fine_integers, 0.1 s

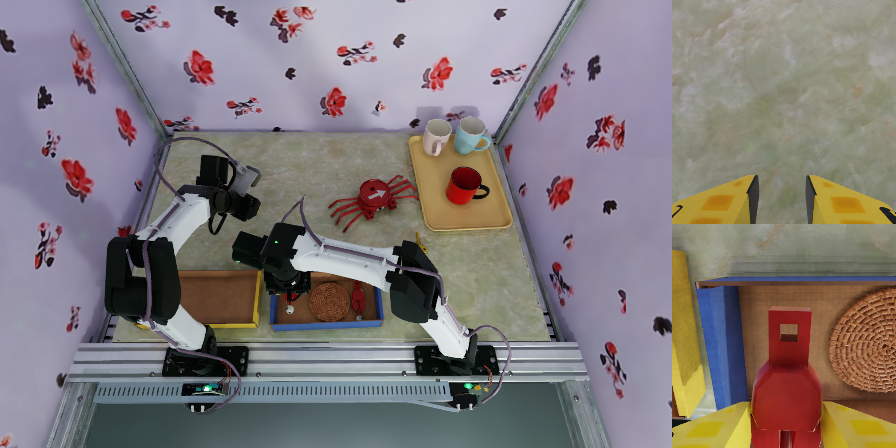R 148 99 108, 7 2 -100, 5 -100 -2, 34. L 392 224 104, 49 -30 -82, -48 -87 3, 24. Camera -174 2 949, 51 -1 -86, -1 -100 1
14781,9901,10849,-31202,-798,-1098,3366,39173,22403,10428,27459,-6958,8629,2414

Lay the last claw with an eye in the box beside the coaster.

14748,9331,10283,-31457,-579,-1512,2732,39874,25512,14265,27922,-5425,10006,2364
